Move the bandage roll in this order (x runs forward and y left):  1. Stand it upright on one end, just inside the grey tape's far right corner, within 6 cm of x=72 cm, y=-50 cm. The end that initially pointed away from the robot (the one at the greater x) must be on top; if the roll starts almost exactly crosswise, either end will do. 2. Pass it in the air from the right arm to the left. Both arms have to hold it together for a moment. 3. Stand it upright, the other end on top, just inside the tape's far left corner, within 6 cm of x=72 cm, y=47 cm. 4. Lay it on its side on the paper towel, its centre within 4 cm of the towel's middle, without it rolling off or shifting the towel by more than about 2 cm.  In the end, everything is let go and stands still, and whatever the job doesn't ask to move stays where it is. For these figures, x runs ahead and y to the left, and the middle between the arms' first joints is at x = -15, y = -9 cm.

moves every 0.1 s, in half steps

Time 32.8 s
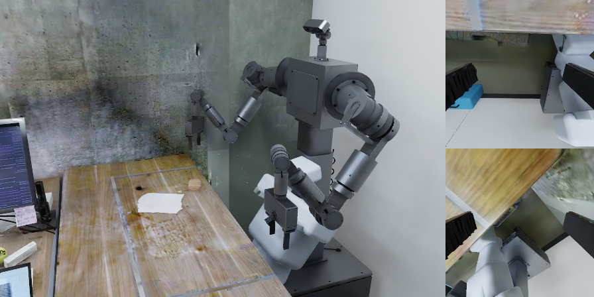C520 R456698807496600498542503591096e510682812 L550699558501600501464500593096e600683572

R498502493500496500500e499498496
R494506476499488497500e497496486
R488510451498478493500e493490472
R484514426498466493500e490486458
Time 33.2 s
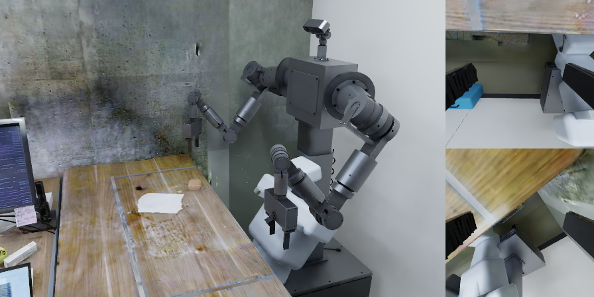C520 R455700799500600497530502595096e509680808 L550699558501600501464500593096e600683572

R484518405496454492500e491480448
R487518384497446490500e488474440
R492516371498440489500e486468433
R496512360499434491500e486462427
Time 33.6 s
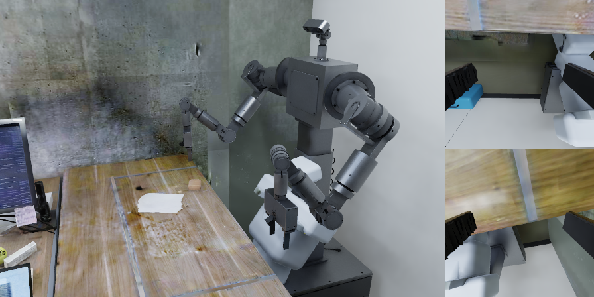C520 R452704773508600498486504599096e507674794 L550699558501600501464500593096e600683572

R503510352501430492500e490456424
R511506353501426492500e490450422
R518502358502424494500e493446425
R524498364506426496500e495442426
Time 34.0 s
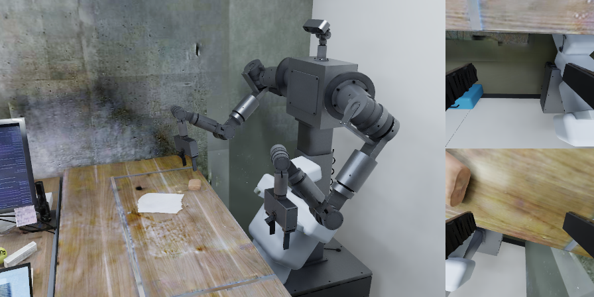C520 R455706741513599506434504575096e505664778 L550699558501600501464500593096e600683572

R529498379508428496500e498442431
R528496393507430498500e500442436
R529494410511436500500e502442443
R527494427513442498500e502444448
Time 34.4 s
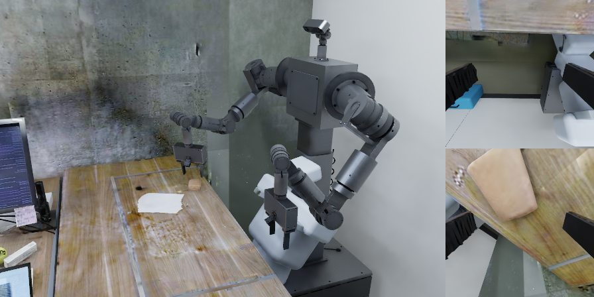C520 R461706721508598517407501538096e505653765 L550699558501600501464500593096e600683572

R519492443511448500500e504448455
R517494459511458500500e507458464
R513496471511466500500e504464472
R508496479508476501500e503474480
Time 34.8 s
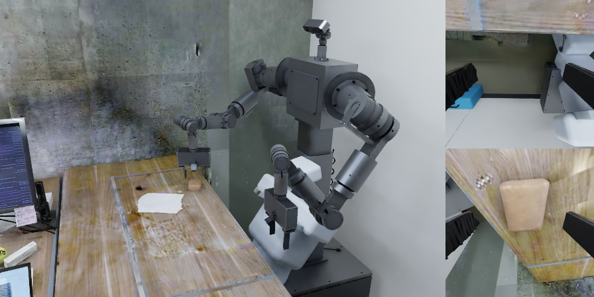C520 R464705711501596528400500502096e506642757 L550699558501600501464500593096e600683572

R503496491504488501500e503488491
R501498496e501498498
hold
hold
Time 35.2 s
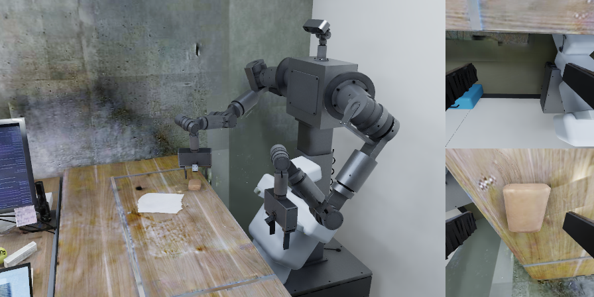C520 R465705710499596529400500499096e506641756 L550699558501600501464500593096e600683572

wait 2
R493508495498498499500
R488516491
R491520495498500499500
R494524498496500501500
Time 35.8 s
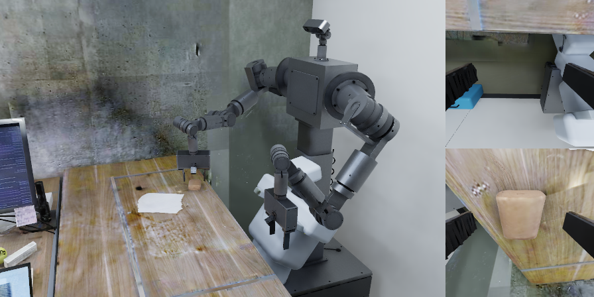C520 R463707709499596528400500498096e505640756 L550699558501600501464500593096e600683572

R496518499
R499518504
R498522506
R500522506
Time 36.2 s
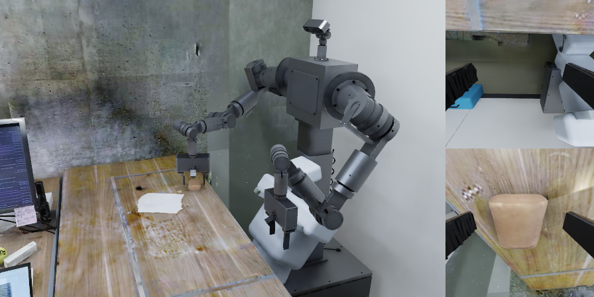C520 R462712709499596526400499498096e505642757 L550699558501600501464500593096e600683572

R501520504
R501516504
R501512504
R499514502
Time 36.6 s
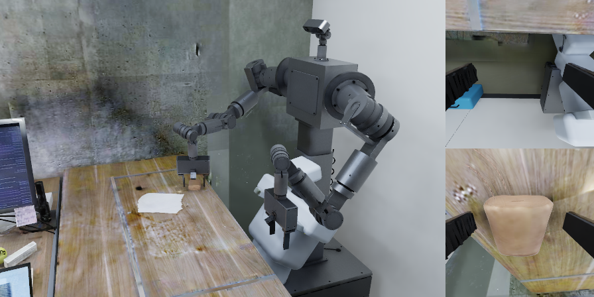C520 R462715710499596526400499498096e506644758 L550699558501600501464500593096e600683572

R499510502
R501506503
R501504503500500500460
R499502502500500500460
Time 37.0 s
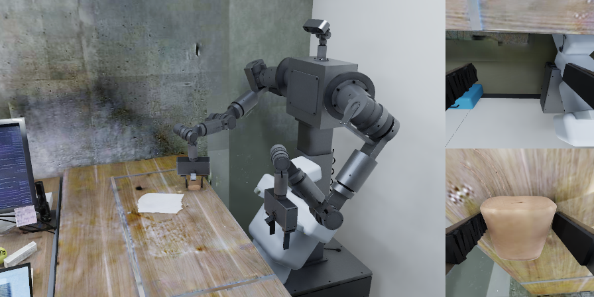C520 R462717711499596526400499498066e506644758 L550699558501600501464500593096e600683572

R500500500500500500476
R500500500500500500487
R500500500500500500491
R500500500501500498491
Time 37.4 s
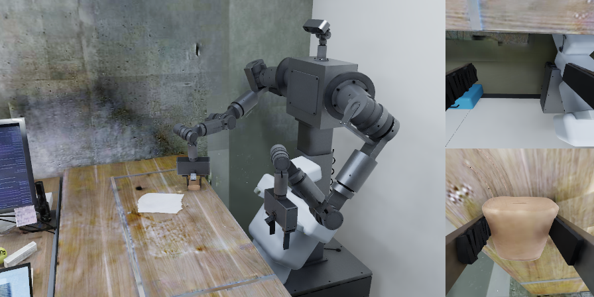C520 R462717711499596527400500498057e506644758 L550699558501600501464500593096e600683572

R500500500500500500491
R500488500
R500478500
R498482499
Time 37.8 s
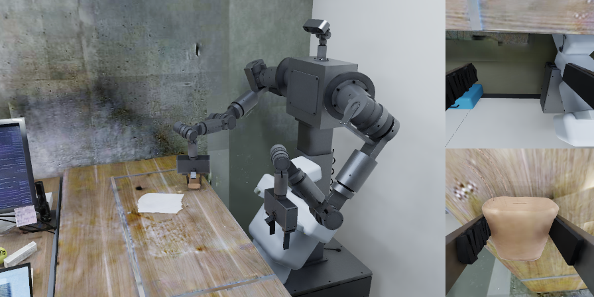C520 R462715711499596526400499498057e506644758 L550699558501600501464500593096e600683572

R500482500
R500476500
R499482497
R499492497
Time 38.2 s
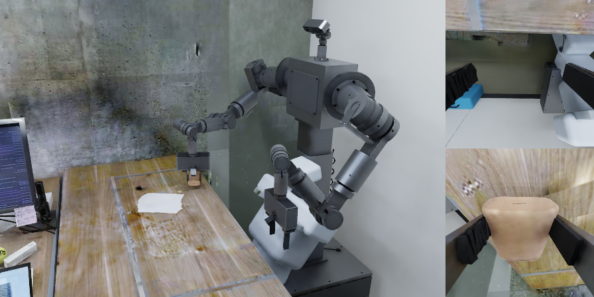C520 R462711711499596526400499498057e506644758 L550699558501600501464500593096e600683572

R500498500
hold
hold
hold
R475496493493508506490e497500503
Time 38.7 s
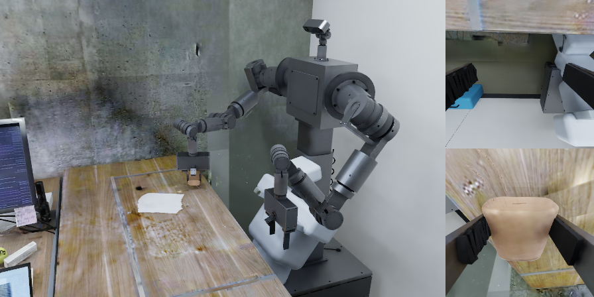C520 R462711711499596526400499498057e506644758 L550699558501600501464500593096e600683572

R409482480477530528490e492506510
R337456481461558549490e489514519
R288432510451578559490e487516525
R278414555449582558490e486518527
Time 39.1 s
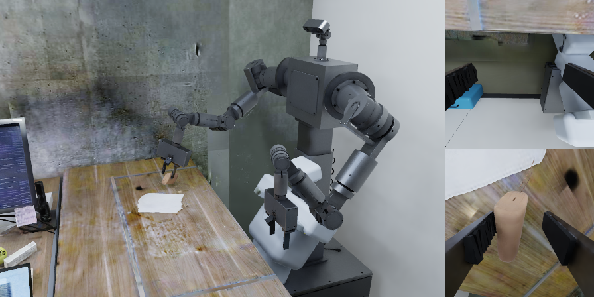C520 R422698710466594503419469550049e503646762 L550699558501600501464500593096e600683572

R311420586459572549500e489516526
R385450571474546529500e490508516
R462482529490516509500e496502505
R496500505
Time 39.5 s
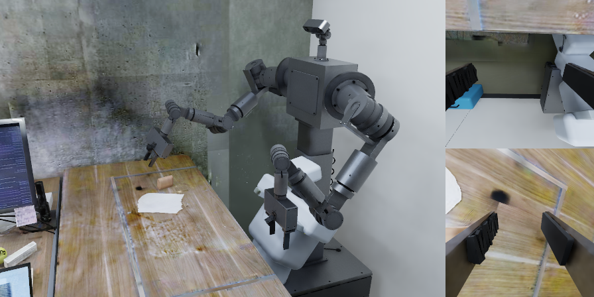C520 R401689721449586501443466575047e502649765 L550699558501600501464500593096e600683572

hold
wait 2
R547524477491504484500e512500491
R635564432476510455500e535504479
R648564426475510452500e542506477
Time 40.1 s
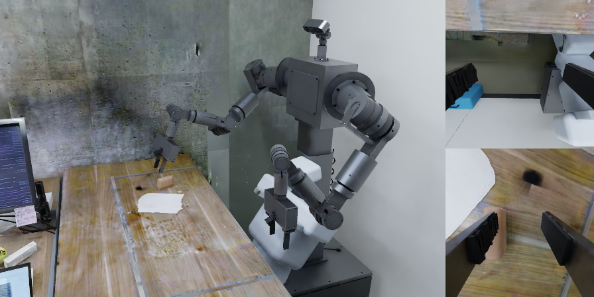C520 R419698713468594493442487580047e506649762 L550699558501600501464500593096e600683572

R570528466489504479500e523504489
R511504493
hold
hold
hold
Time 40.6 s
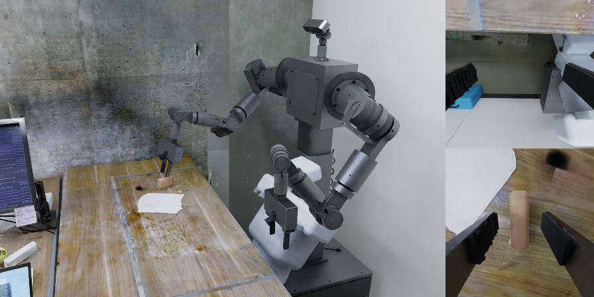C520 R425700710473596490442492581047e508649761 L550699558501600501464500593096e600683572

R496510499501498503510
R492522497505498504510
R492526497506498502500
R493522495505498504500
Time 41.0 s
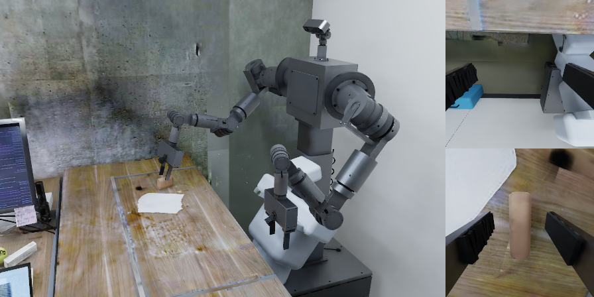C520 R423704709471595492441489580056e508650762 L550699558501600501464500593096e600683572

R492522497
R494524500
R496518501
R496516501
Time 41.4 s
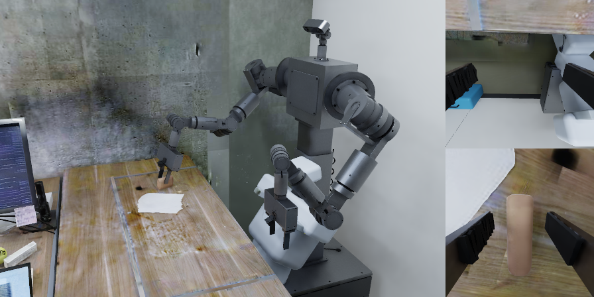C520 R422709709470595493441487580056e507650762 L550699558501600501464500593096e600683572

R494518500
R494518500
R496510499
R498508499
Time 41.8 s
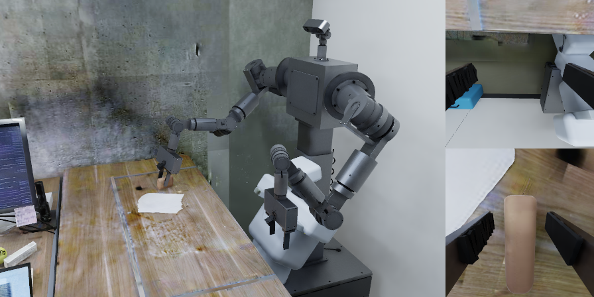C520 R421712709470595493441487580056e506650763 L550699558501600501464500593096e600683572

R496512501
R496510501
R498506499
R500502500500500500460
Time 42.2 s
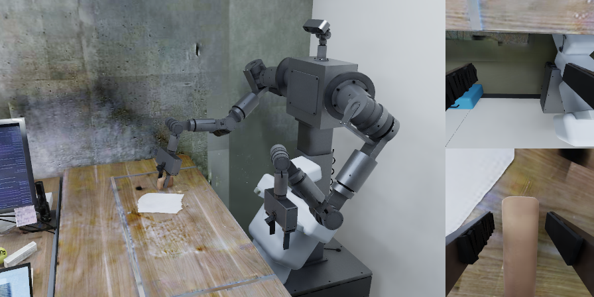C520 R421714709470595493441487580056e505650764 L550699558501600501464500593096e600683572

R499500502500500500460
R500500500500500500481
R500500500500500500490
R500500500500500500491
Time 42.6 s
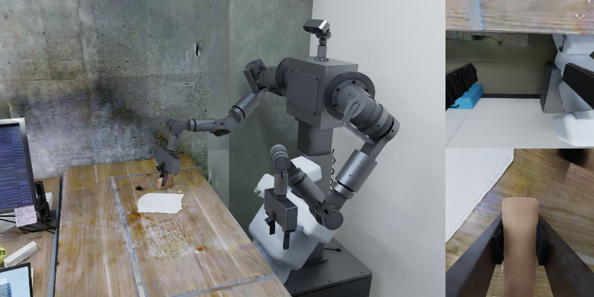C520 R420713709470595493441487580023e505650763 L550699558501600501464500593096e600683572

R500500500500500500491
R500488500
R500476500
R498484499
R498484499
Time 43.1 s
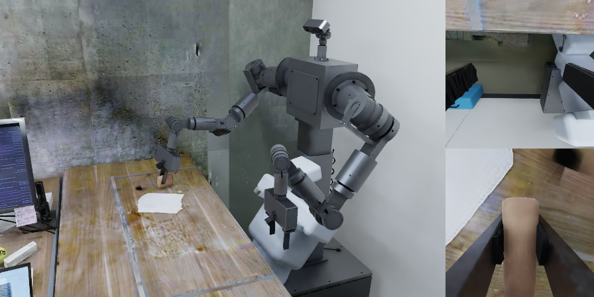C520 R420711709470595493441488580022e505649763 L550699558501600501464500593096e600683572

R500474500
R500482500
R500496500
hold
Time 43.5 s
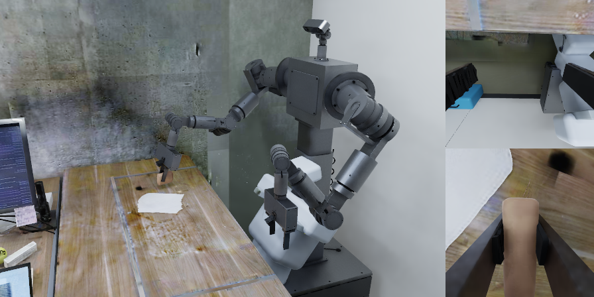C520 R420707709470595493441488580022e506649763 L550699558501600501464500593096e600683572

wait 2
R504500508500502500490e504504501
R513504528501512498490e517522506
R528510551501522498490e532540512
R542510566500528500490e549558518
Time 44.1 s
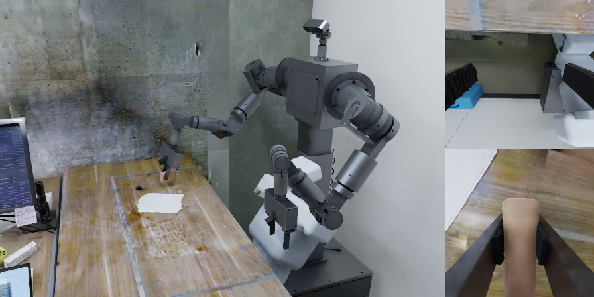C520 R425708717470595497451488586022e511655764 L550699558501600501464500593096e600683572

R555508576500530500490e558564523
R564504575498530499490e561560525
R564500564497528501490e558552523
R556500550497522501490e547542522
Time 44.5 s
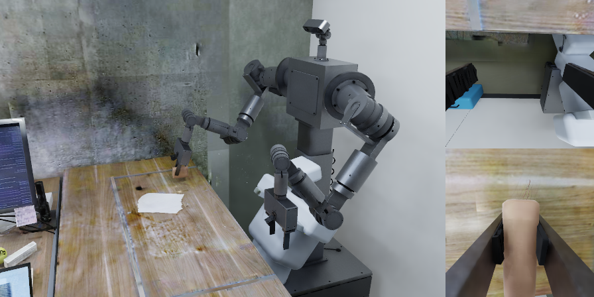C520 R438708732470596502471489595022e522666769 L550699558501600501464500593096e600683572

R534500529498512499490e527524514
R511500510e509508503
hold
hold
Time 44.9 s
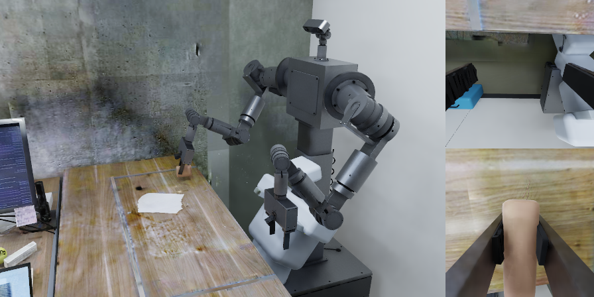C520 R441708734471596503474490596022e525669770 L550699558501600501464500593096e600683572

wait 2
R500504500500500500506
R500508500
R500510500
R500508500
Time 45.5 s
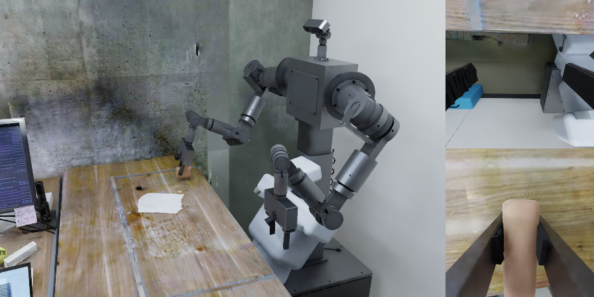C520 R441710734471596503474490596022e525669771 L550699558501600501464500593096e600683572

R500506500
R500506500
R500506500e494508511
R500506500e493508512
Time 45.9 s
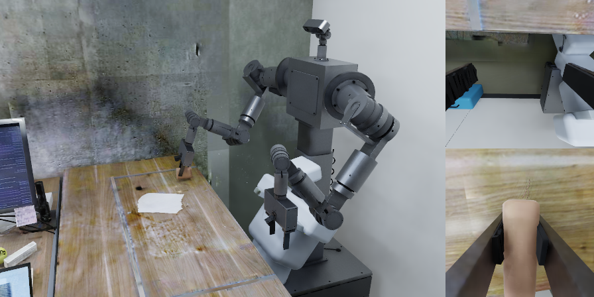C520 R441711734471596502474490596022e525670772 L550699558501600501464500593096e600683572

R499504504
R499504502
R500504500
R502504501
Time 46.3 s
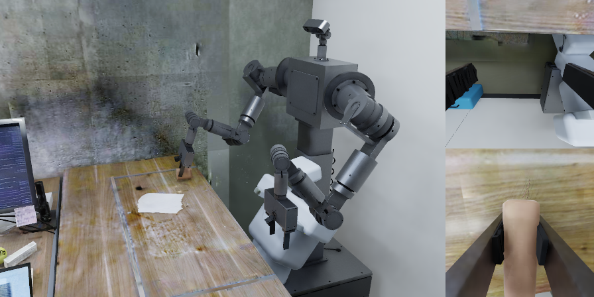C520 R441712735471596503474490596022e525670773 L550699558501600501464500593096e600683572

R500506500
R500506500
R500504500
hold
